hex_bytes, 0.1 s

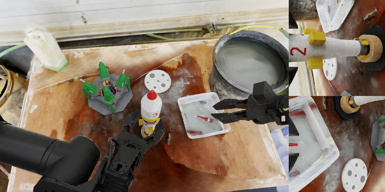R 266 651 253, -61 76 23, 34 -1 94, 28. L 17 569 197, 37 54 76, -90 0 44, 62. Camera 761, 0 90 44, 100 0 0

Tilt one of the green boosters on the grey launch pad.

800800800800800800BC37BA7FE75E8008008006B4
